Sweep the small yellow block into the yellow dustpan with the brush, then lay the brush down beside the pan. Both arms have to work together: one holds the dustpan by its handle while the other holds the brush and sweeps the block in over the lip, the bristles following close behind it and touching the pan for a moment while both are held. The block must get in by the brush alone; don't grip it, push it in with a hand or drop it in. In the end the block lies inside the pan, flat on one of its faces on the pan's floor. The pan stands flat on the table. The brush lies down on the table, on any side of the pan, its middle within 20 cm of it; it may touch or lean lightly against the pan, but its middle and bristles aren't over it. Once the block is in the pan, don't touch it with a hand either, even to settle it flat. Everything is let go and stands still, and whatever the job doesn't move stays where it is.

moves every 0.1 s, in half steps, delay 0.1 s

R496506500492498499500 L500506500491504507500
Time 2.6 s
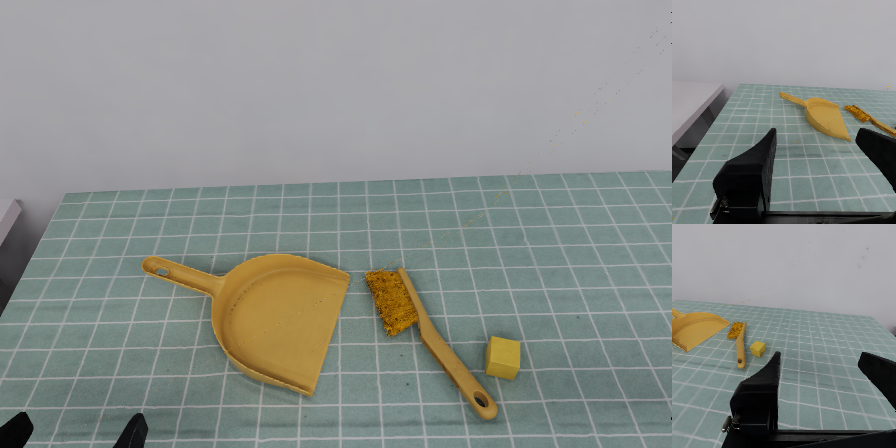C547 R579598289487534593599497515100 L434599285513536592599489490100

R492512501484496500500 L500514500482506516500
R488518503476494499500 L502516500473512525500
R484518502470492501500 L502510502471514529500
R479516504468490499500 L503502506470518533500
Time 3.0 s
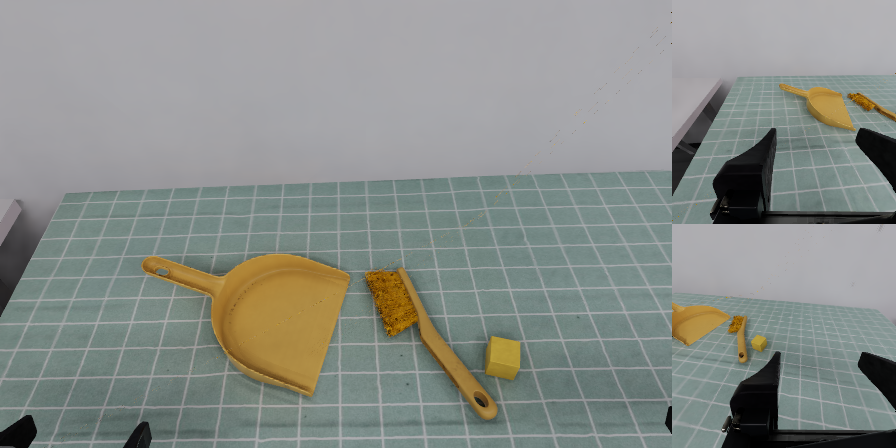C547 R578600290486541590599498516100 L434601285513544589599494488100

R477514506466490498500 L503500508470520535500
R475512509466490498490 L503496512472524535500
R473510511468488499490 L502494514474526535500
R468508517468488497488 L502490518476528534494
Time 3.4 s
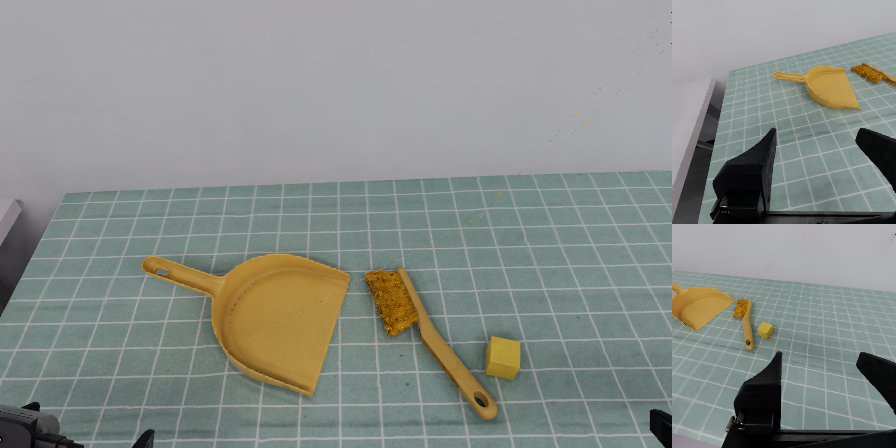C547 R575603291482557580598501521096 L435600288512561578597509478100

R464508520468488497493 L502488522476528534494
R459506526466488494490 L501486528476532532494
R459506530469488493493 L503486530477532530500
R452508537469486491490 L506486535479534528495
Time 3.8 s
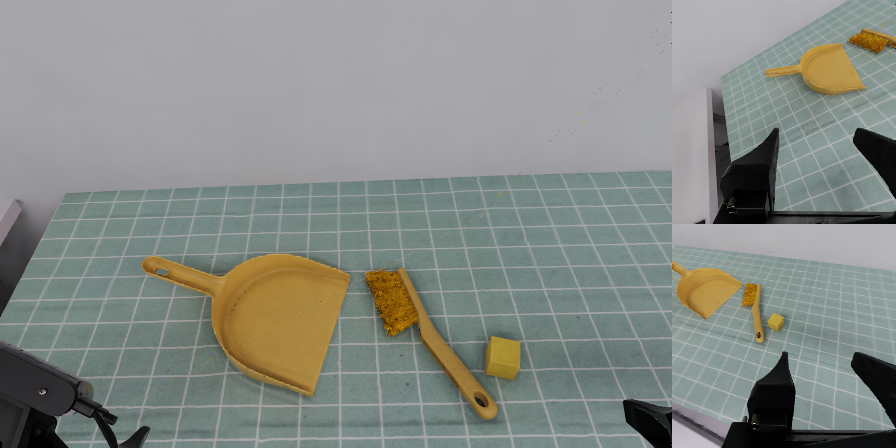C547 R569604295477571566596505528082 L436598292510574567589524461093

R443510542469484489493 L508486539479534526500
R435514545471484489490 L506488541481534526494
R433518547475484489493 L503488543481536526500
R452516535483488490500 L503492530486526519500
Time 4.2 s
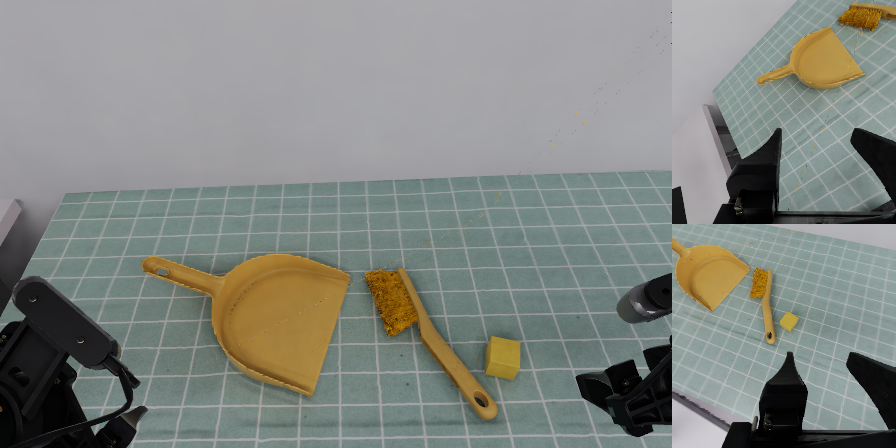C547 R560606302476583550594506535070 L439596300510583556576530442087

R450518533485490490492 L503494532486528519500
R442524532483490490492 L502496538486528521500
R453520527487490491500 L502496534488526517500
R449524527487490491493 L502496538488528517494
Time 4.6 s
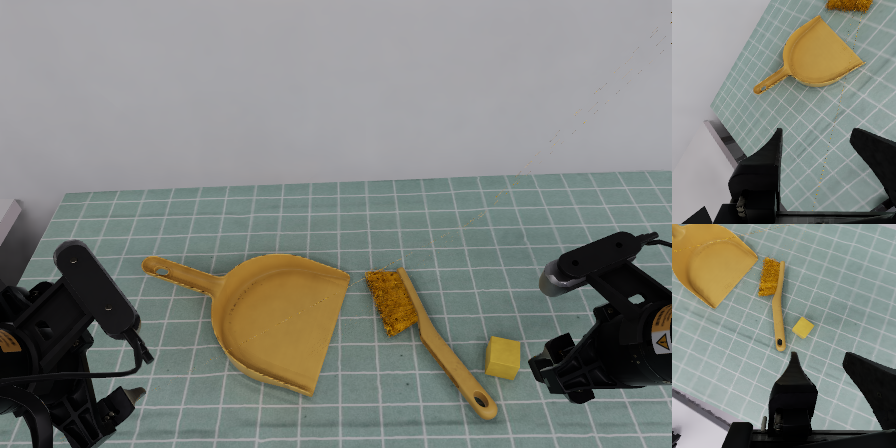C547 R549610309477590538591506541060 L440595307508588546560533427085

R443530526487490491493 L503498543486532517494
R451526521489492491500 L504498537488526515500
R450530519491490491494 L504500541488528515500
R444536520489490489495 L503504547486532515500
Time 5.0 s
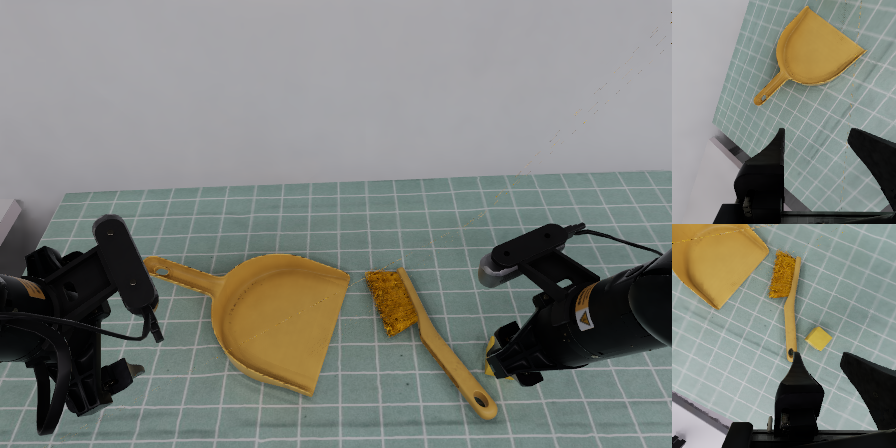C547 R540615313479593531589505544053 L442595314507592539545532417080

R456528515493492491500 L502504538489526513500
R460526512493492493500 L503506543488530515493
R465526508495492493500 L503510549486532515493
R473520505495494493500 L503514561486542517493
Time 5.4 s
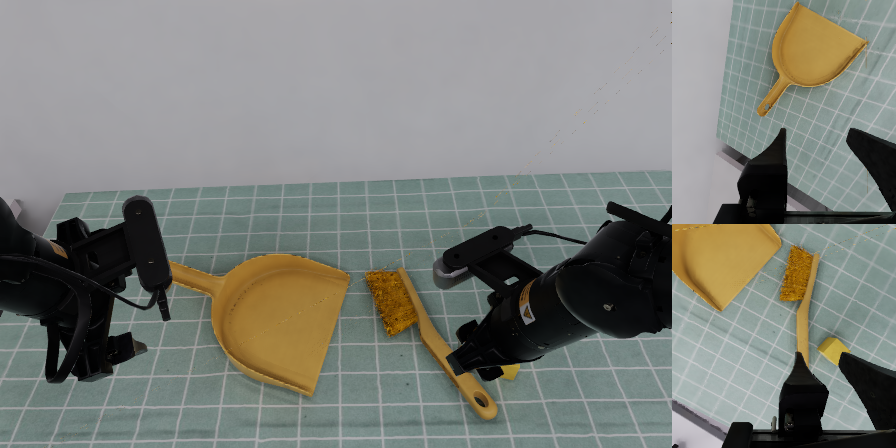C547 R533619316481595526588504548050 L443596321506594533532529410076

R486512500496496496500 L505518563484546518500
R498504500 L505524563484546516495
L503526561484544514500
L504520541489532511500
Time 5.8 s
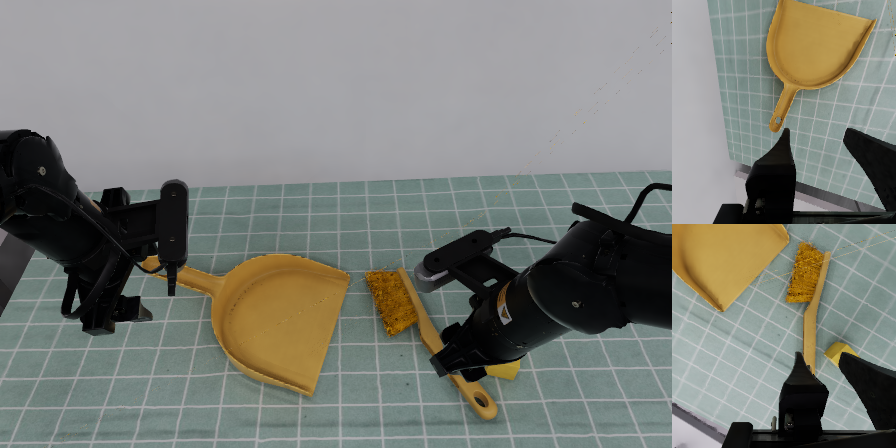C547 R529622316482595524587504549050 L446600333503597523505523403068

L502518534491528509500
L503518530491526507500
L503518532491526507500
L503516526491524507500
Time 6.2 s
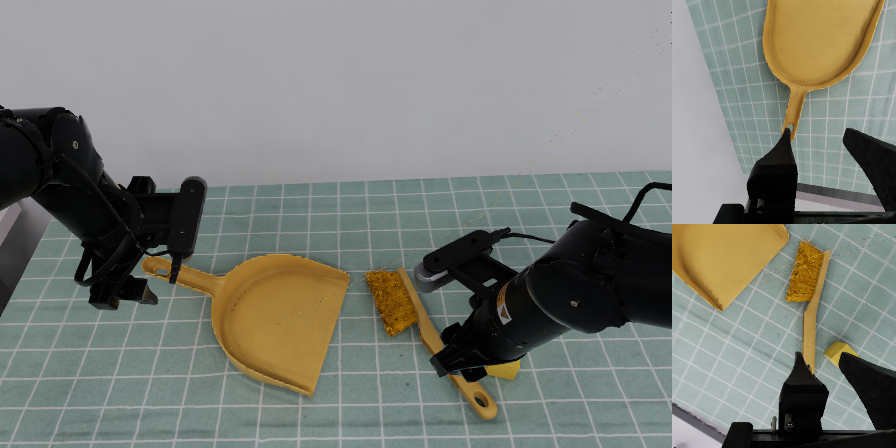C547 R530622316483596523587504549050 L447604339502598519488519403067

L500510516493514505500
L501508512494512503500
L503510512494512503500
L503510512494514503500
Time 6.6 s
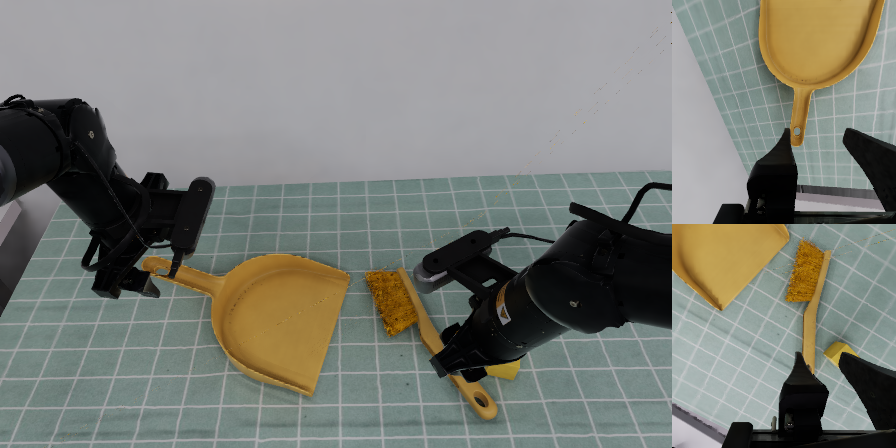C547 R530622316483596523587503550050 L447606342502599516481516403067

L503512512496514504500
L503510512496512504500
L503508512496512504500
L503506508496508502500
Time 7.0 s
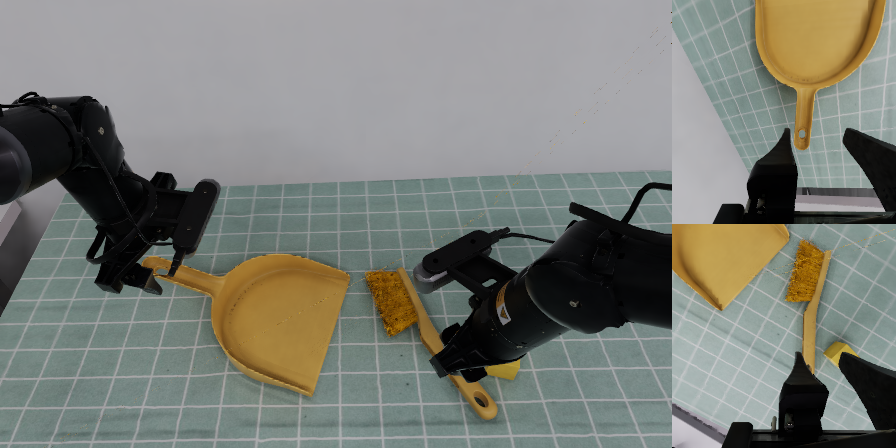C547 R530622316483596523587503550050 L448608344501599514475514404067

L502502502496506502500
hold
hold
hold
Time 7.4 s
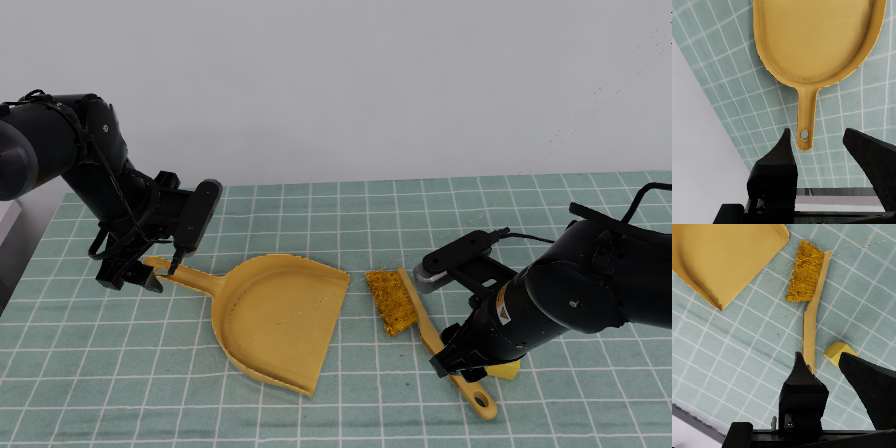C547 R530622316483596523587503550050 L448608345501599513472513405067

hold
hold
hold
hold
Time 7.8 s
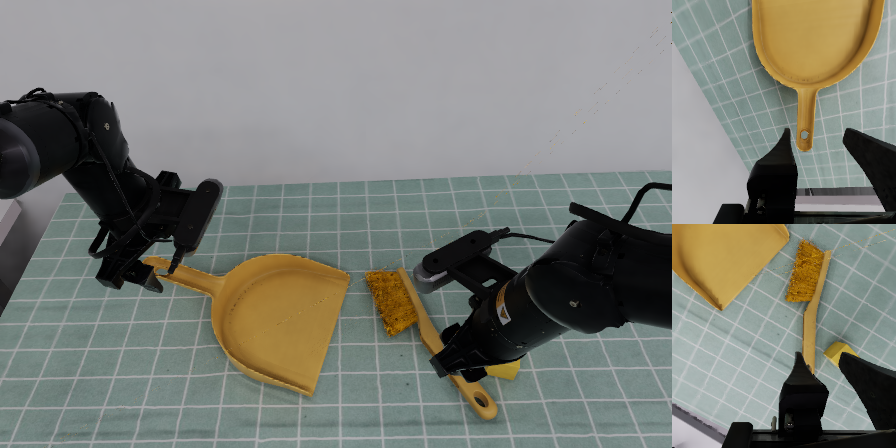C547 R530622316483596523587503550050 L448608345501599512471512405067

hold
hold
R493518511 L505520509
R486534521 L508540519502500500500
R483546524502500500493 L508552521502500500493
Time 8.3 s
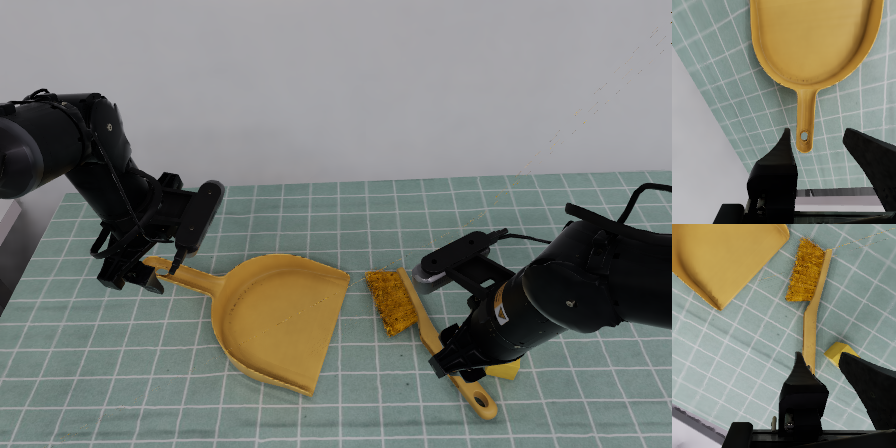C547 R529623317484596522587503550050 L449610345501599511471511405067

R483544524504500502493 L506552523504500500492
R485536523 L504546517
R486528521 L503538510
R488522519 L503532508
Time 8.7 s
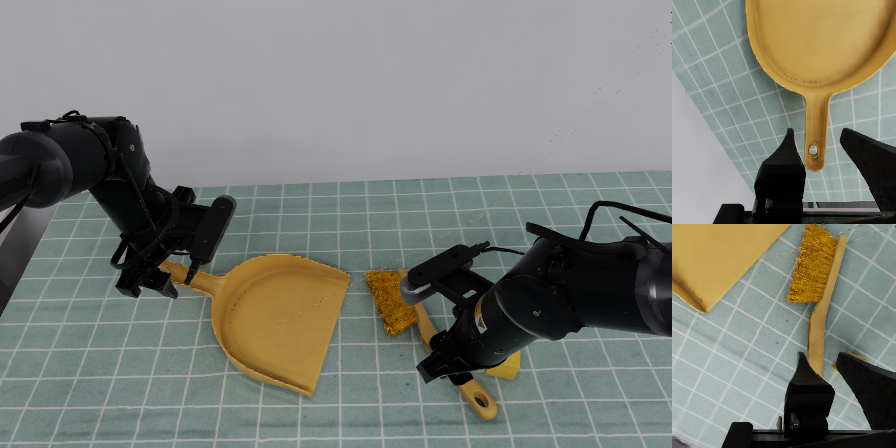C547 R528631319485596522586502550043 L450618348500599511470511405060

R490512515 L501522506
R493508511504502502492 L502520504504500500493
R493508511504502502492 L502518504504500500493
R493512511 L502522504
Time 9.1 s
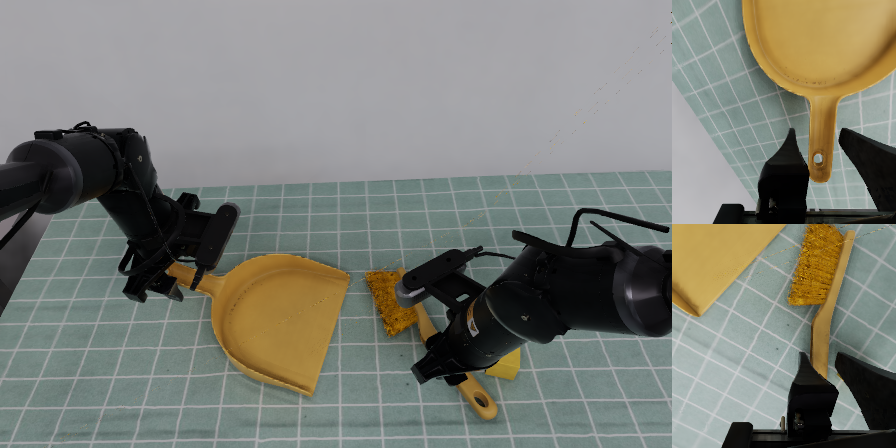C547 R527634320485596522586502550040 L450621349500599512470511405056

R493514511 L500522504
R493514511 L500522502
R493508509504500504491 L500516502502498500492
R495502510504500504491 L500510502502498500492
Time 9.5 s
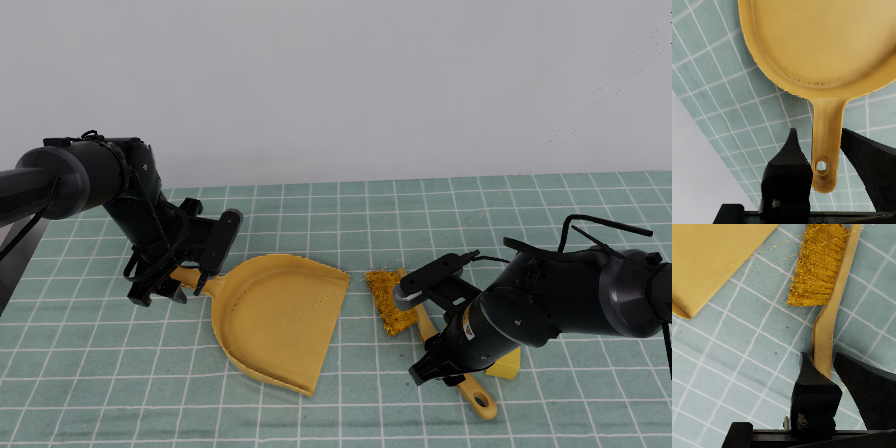C547 R527637321485596522587502550034 L450624349500599512469512406051

R495498508504500504495 L500506502502498498495
R495498506 L500506500
R496498504 L500506500
R496498504 L498506500
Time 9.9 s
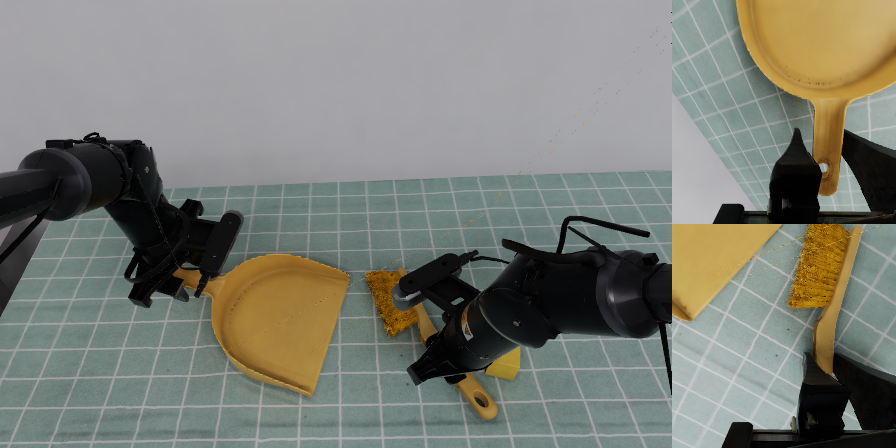C547 R526637322484596523587502550028 L450624349500599513469512406045

R498500504502500502472 L498504500500498500460
R500500502500500502472 L500500500500498500460
R500500500500500500478 L500500500500498500470
R502500500500500500478 L500500500500498500474
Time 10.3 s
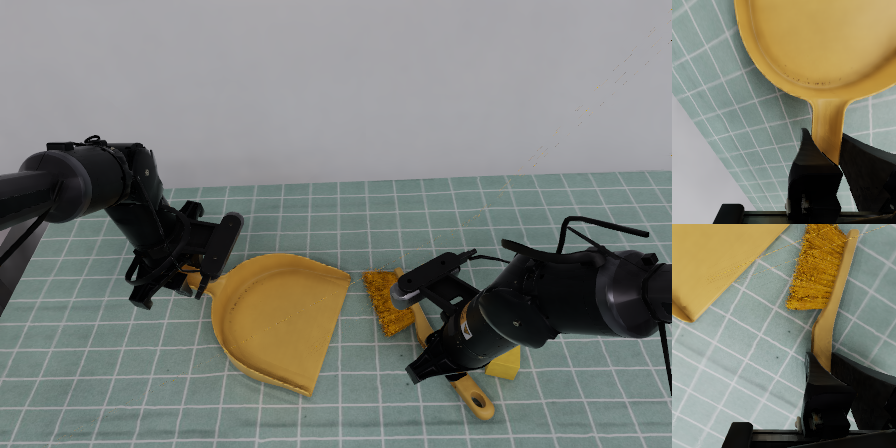C547 R526637322483596524586502551023 L450625349500599513469512406026

R502500500500502500478 L498500500500498500474
L498500500500498500474
hold
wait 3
R502470500500504498490 L517486494
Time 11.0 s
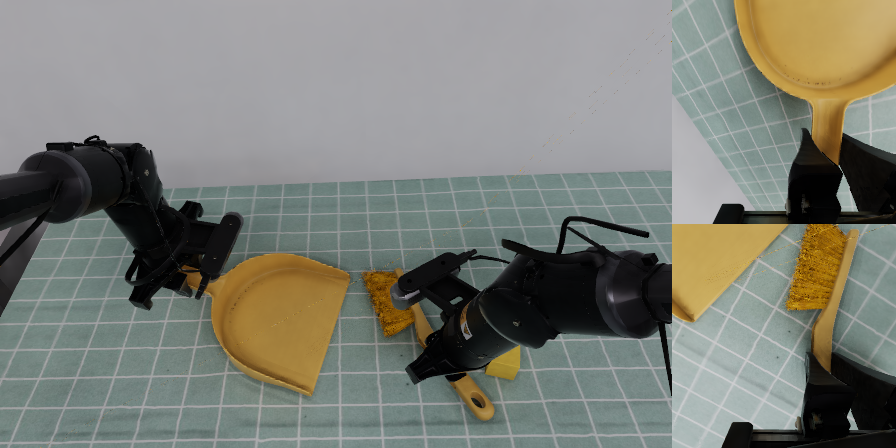C547 R526637322483596524586503550023 L450625349500599513470512405027

R502442500498506498490 L532470485
R515424488498512496490 L555466476500498500490
R527416477499516494490 L568462469500498500490
R533424469499518492490 L566464467500496500490
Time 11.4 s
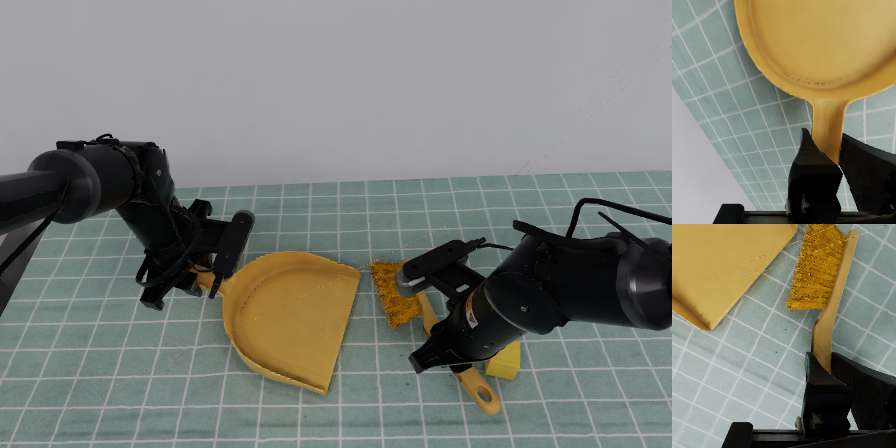C547 R527631322485596523588502547023 L454623348500599513471513405027

R549446457497516490490 L566474465
R560466448497516490490 L566480465500496500490
R569480441497516490490 L568486463500496500490
R573486438495518489490 L568488465500496500490
